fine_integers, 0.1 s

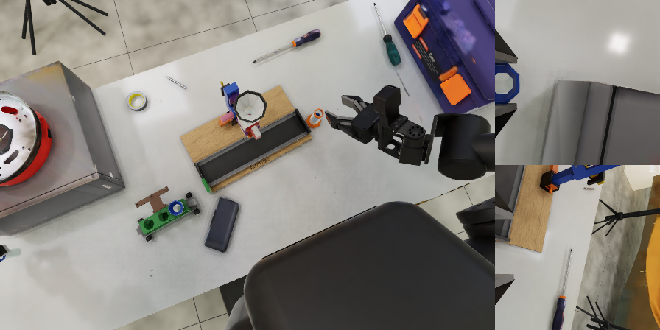R 341 -275 191, 79 32 -53, 37 -93 0, 55. L 316 727 86, 25 6 -97, 22 -97 0, 40. Camera 158 49 893, 18 -7 -98, -36 -93 0
34105,-27507,19077,-25473,-4926,-14120,5534,31593,72676,8592,-30672,-3480,-4041,3976

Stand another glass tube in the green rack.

34090,-27525,19064,-25473,-4923,-14097,5598,31165,69992,12487,-31181,-1577,-3783,0
